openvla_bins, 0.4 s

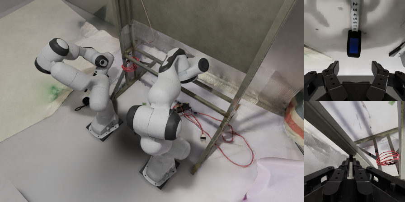R 161 -215 1379, -28 -12 95, -92 32 -23, 6. L -470 -61 1625, -51 85 10, 78 51 -37, 64. Camera 1383, 0 -58 -82

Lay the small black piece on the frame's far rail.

128 129 130 128 128 128 0 128 128 128 128 128 128 192
